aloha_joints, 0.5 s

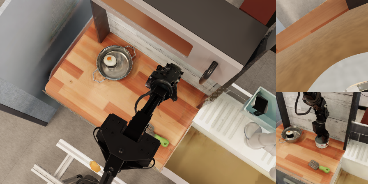R joints 6 35 15 2 39 -147, 348 38 40, 2 0 -100, -47 -88 -1, 33. Camera 158 -7 1064, 13 9 -99, 59 -81 0
[0.105, 0.611, 0.268, 0.027, 0.684, -2.563, 0.64]

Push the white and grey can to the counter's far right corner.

[-0.043, 0.647, 0.224, 0.019, 0.720, -2.696, 0.66]
